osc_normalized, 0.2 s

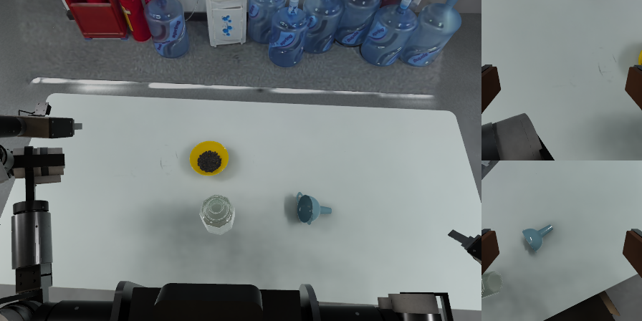R 173 -531 473, 58 4 -81, -50 -77 -40, 74. L 470 419 453, 55 -1 -84, -4 -100 -1, 74. Camera 30 -46 1162, 44 0 -90, 2 -100 1

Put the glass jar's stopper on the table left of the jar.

[0.000, 0.000, 0.000, 0.000, 0.000, 0.000, -1.00, 0.009, -0.310, -0.036, 0.063, 0.056, -0.171, -1.00]
